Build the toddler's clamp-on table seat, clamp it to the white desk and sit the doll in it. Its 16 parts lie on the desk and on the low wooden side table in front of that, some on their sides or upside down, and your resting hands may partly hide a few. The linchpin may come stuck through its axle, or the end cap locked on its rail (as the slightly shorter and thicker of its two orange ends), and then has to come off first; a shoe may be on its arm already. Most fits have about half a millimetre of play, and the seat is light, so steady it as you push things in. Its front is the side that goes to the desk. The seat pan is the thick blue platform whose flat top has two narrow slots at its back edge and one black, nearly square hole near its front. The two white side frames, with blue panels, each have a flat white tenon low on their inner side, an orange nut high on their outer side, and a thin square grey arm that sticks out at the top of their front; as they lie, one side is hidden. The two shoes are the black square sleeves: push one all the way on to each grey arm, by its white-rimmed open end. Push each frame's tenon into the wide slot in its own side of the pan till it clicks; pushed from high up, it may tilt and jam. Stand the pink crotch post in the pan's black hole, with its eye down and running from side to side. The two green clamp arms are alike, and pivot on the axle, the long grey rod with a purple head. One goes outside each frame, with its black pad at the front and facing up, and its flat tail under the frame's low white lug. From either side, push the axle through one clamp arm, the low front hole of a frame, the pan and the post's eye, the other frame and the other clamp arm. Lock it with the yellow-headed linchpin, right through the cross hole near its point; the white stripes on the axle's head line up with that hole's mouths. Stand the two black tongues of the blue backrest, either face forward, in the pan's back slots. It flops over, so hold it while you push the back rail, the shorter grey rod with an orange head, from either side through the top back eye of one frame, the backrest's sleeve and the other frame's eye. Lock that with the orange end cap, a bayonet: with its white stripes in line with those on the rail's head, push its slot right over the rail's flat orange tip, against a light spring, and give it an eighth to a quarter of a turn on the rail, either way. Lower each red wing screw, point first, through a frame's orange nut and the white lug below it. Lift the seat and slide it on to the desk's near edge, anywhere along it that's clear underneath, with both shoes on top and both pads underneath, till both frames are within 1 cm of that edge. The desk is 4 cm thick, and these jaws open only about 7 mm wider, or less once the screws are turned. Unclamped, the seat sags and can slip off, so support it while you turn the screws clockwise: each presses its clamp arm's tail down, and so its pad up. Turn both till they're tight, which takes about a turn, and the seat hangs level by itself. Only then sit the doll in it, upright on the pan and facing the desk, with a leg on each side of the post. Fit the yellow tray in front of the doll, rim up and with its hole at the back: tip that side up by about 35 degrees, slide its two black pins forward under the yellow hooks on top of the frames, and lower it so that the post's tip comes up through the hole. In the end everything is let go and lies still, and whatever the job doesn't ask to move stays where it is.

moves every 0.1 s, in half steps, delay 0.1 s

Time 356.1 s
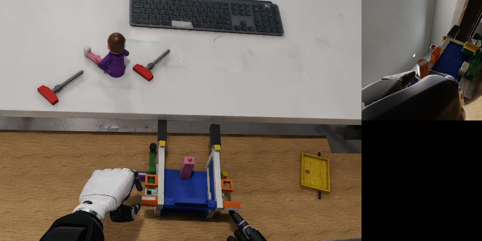C554 R548690331450452572499584554021e609665243 L500682334553583517499480598024e462662244

R511512487e495498480 L494488494e524508496
R513512487 L498486496
R509512487 L498488496
R507510490 L498492496
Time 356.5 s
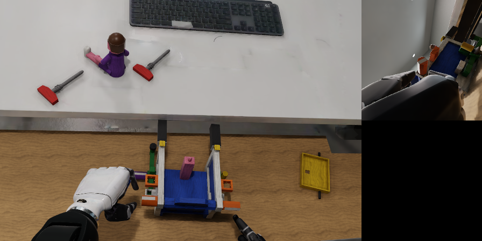C554 R550692328450452572499584555021e609664240 L498680333553583517499481598024e464662243

R506506494 L500496496
R504502498 L502498496e514504499
L504500496e514506499
L508500499
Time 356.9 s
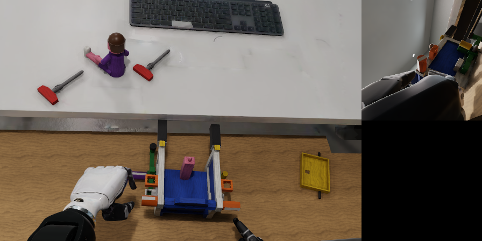C554 R550693327450453572499584554021e609664240 L497679333553583517499481598024e464663243

L506500498
L504500498
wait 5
L481488519498492500540
L461474537496484498540
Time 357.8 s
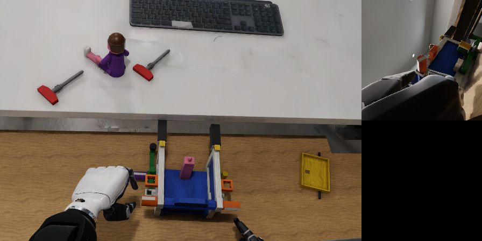C554 R550693327450453573499584554022e609664239 L497679333553583516499482598034e465663244

L450460553498478498526
L469470536502488498512e523510536
L469474536502488498507e531510536
L461476545496480494500
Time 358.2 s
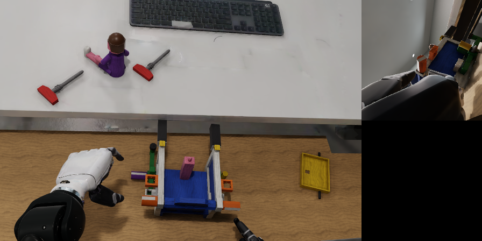C554 R550693327450453573499584554022e609664239 L489674339552583520489484598067e466664250

L452470555498476496500
L448468558500476498500e517500563
L450472557498478496500e523500566
L454474557498478494500
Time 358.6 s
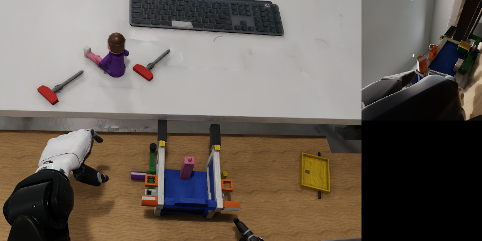C554 R550693327450453573499584554022e609664239 L479670348549583525473487595067e469664259

L452476559498478496500
L448480558498476496500
L448482558498478496500e523490568
L446488556498478496500e531488570
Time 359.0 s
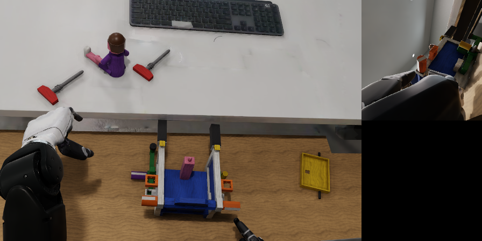C554 R550693327450453573499584554022e609664239 L469667358547583530458491590067e470663270

L455488561498478494500
L456492559498478496500
L449494560500476496500e519478566
L446498558498476496500e525476568
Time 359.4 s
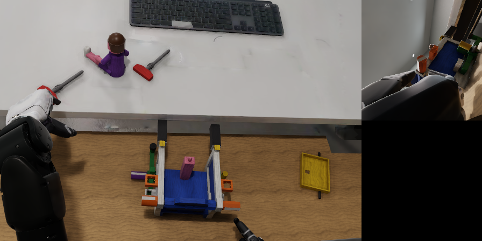C554 R550693327450453573500584554022e609664239 L459668368543583534444495583067e474660282

L458498557500480494500
L475492542502488496500
L476496532500488498500
L472502530500486498500e523482540
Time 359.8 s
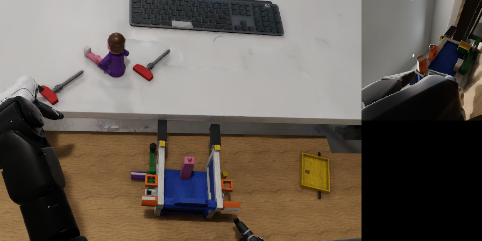C554 R550693327450453573500584554022e609664239 L452669376541583538435498576067e477656291

L472502528500488498500e529480542
L488498529502492496500
L492496525504494498500
L487496517502494500500
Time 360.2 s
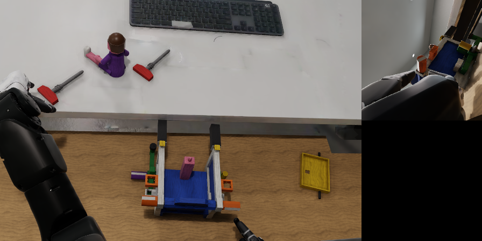C554 R550693327450453573500584554022e609664239 L447670380539583540430499571067e480653297

L487500513e516486523
L485498515502494500500e520484528
L493496520504494496500
L495496518502496498500
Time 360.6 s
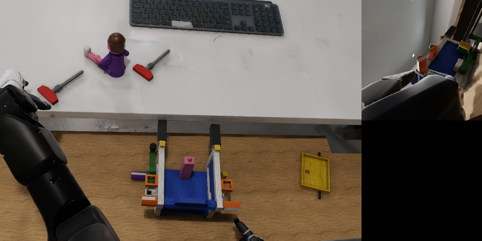C554 R550693327450453573500584554022e609664239 L444671382538583541427499569067e481651300

L493496512
L495494508
L494494504
L494496502
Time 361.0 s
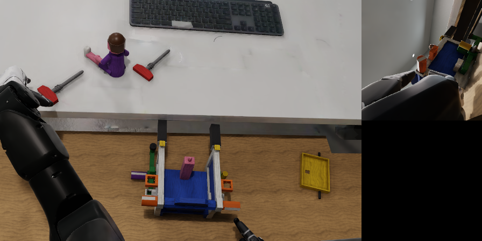C554 R550693327450453573500584554022e609664239 L445671384538583541427500569067e482650302

L494496502
L494496502
L494496502
L496498502
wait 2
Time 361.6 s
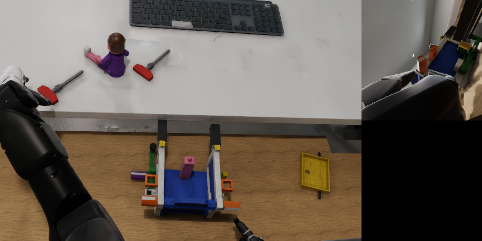C554 R550693327450453573500584554022e609664239 L444671384537583541427499568067e482650302

hold
L505514508
L511524513
L515528511
L515522511
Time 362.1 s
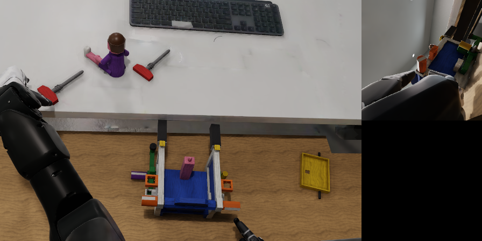C554 R550693327450453573500584554022e609664239 L444673386536583542426498567068e482649302

L515518509e521494512
L513514509e521492514
L517512511
L513512509
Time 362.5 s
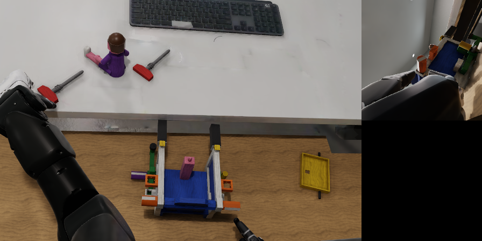C554 R550693327450453573500584554022e609664239 L445677387537583542426499567068e484649304

L512512507
L510510505
L508504505500502500483
L504502504500500500483
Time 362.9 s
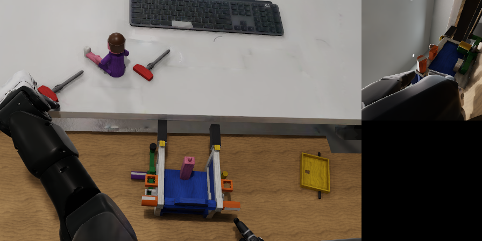C554 R550693327450453573500584554022e609664239 L446678388537583542426499567066e485648304

L504502502500500500460
L504502500500502500460
L504502500498502500460
L504502500498502500460e510496505
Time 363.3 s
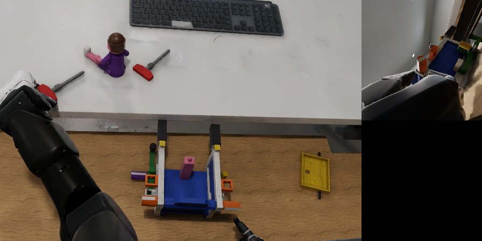C554 R550693327450453573500584554022e609664239 L447678389537583542426499567050e485648304

L506502500500502500460e510496505
L508502501
L506502498
hold
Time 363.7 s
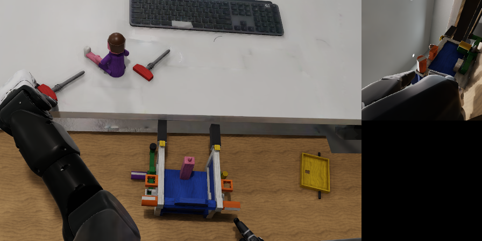C554 R550693327450453573500584554022e609664239 L447678389537583542426499567050e486648305

hold
hold
L500482500
L500466500
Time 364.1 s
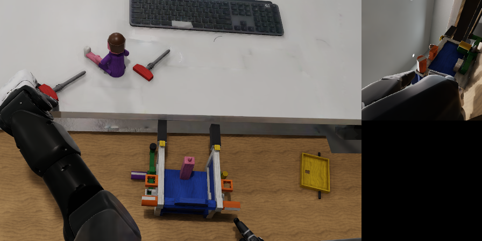C554 R550693327450453573500584554022e609664239 L447678389537583542426499567050e486648305

L500454502
L498450502
L500468502
L498486502
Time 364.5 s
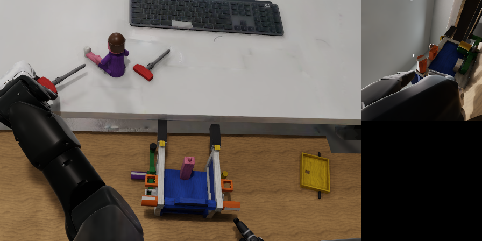C554 R550693327450453573500584554022e609664239 L447671389537583542426499568050e487646306

hold
hold
hold
hold
hold
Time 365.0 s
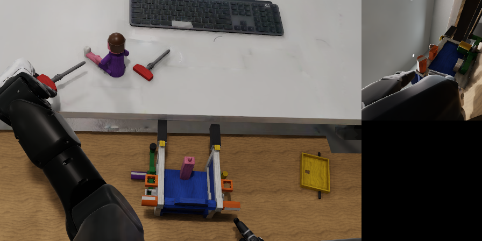C554 R550693327450453573500584554022e609664239 L447670389537583542426499568050e487647306

hold
L511498493506512506490
L523496486513522515490
L530498480515528519490
L530504476515528519490
L524498478515526519490
